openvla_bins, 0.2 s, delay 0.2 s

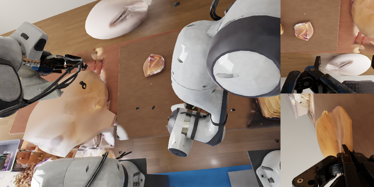R 270 -3 809, 40 -63 67, -16 67 73, 4. L -241 -89 569, 25 -3 97, -95 16 26, 87. Camera 856, -30 -44 -85

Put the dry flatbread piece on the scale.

125 101 115 128 128 128 1 128 128 128 128 128 128 253
